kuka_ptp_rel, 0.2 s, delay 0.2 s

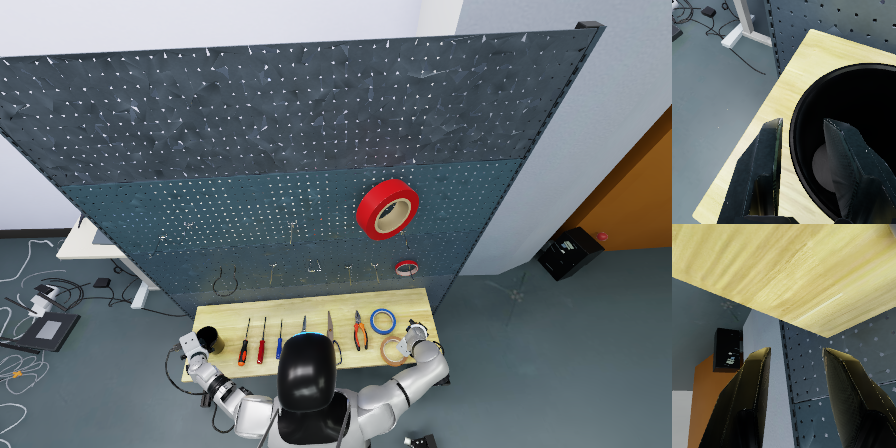R joints -68 -72 107 18 -27 13 19, 301 -354 106, 48 -33 -81, 69 71 12, 30. L joints -28 27 56 25 12 30 -26, 262 453 111, 68 46 -57, 52 -85 -6, 24. Camera -91 -58 1198, 63 0 -77, -1 -100 -1

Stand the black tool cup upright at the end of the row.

L: PTP_REL {A1 1.92, A2 -1.84, A3 0.01, A4 -7.39, A5 0.06, A6 4.85, A7 -1.14}
L: GRIP(23.7)
